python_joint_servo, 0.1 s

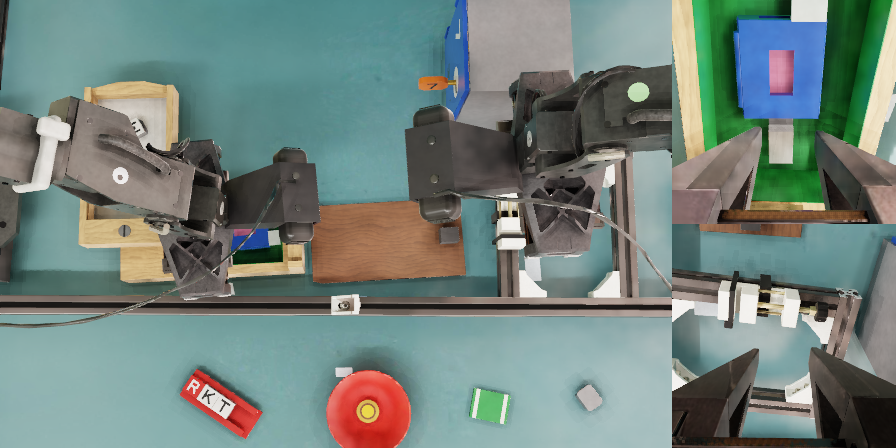R joints 1 -6 26 0 69 -3, -5 -154 142, 1 0 -100, 100 6 1, 28. L joints -7 8 38 -1 43 -12, -36 156 30, 0 -1 -100, -99 -11 0, 29. Camera -162 14 804, 18 1 -98, 1 -100 -1
right.servo_j([0.015, -0.098, 0.461, 0.005, 1.196, -0.052])
right.gripper.move(0.028)
left.servo_j([-0.117, 0.143, 0.661, -0.013, 0.749, -0.211])
left.gripper.move(0.029)

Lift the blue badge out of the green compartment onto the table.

left.servo_j([-0.118, 0.153, 0.680, -0.013, 0.747, -0.213])
left.gripper.move(0.030)
